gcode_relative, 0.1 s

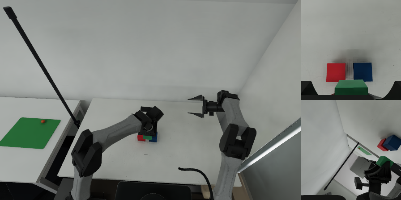R 463 -216 250, 23 91 -34, -81 -1 -58, 74. L 344 19 112, 49 -2 -87, -5 -100 -1, 46. Camera -85 -8 853, 69 2 -72, 5 -100 2

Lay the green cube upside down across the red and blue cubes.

T1 G91 G1 X0.0 Y0.0 Z0.0 A0.0 B0.0 C0.0 S73.6
T2 G91 G1 X7.8 Y-0.4 Z-3.2 A0.0 B0.0 C0.0 S1.8
